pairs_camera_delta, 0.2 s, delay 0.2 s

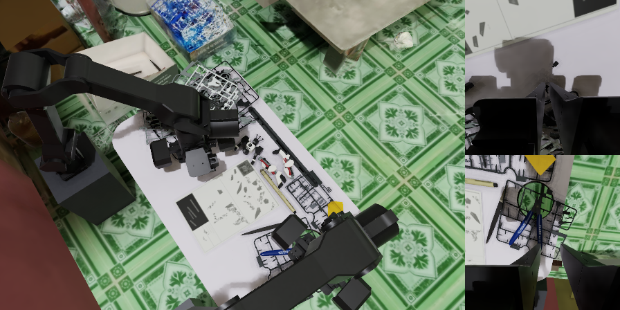R 153 219 692, 1 41 91, 68 67 -30, 25. L -90 5 873, 0 38 92, -96 25 -11, 4. Camera 832, 0 -38 -92

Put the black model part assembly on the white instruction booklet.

R: position x=+0 y=+0 z=+0 rotation rx=+0.0 ry=+0.1 rz=+0.0 grip=+1 | L: position x=+32 y=+32 z=-46 rotation rx=+0.0 ry=-0.3 rz=+0.1 grip=-4
